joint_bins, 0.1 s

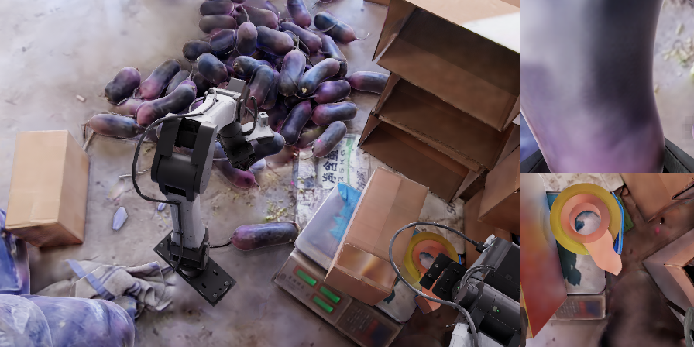R joints 8 75 86 -78 1 3, 275 -216 360, 39 3 -92, 8 -100 0, 97. L joints 26 104 64 -52 9 48, 284 355 128, 4 -16 -99, -39 -91 13, 58. Camera -92 -48 1213, 32 28 -91, 66 -75 0

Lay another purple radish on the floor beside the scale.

128 128 128 128 128 128 255 130 113 111 124 124 147 45
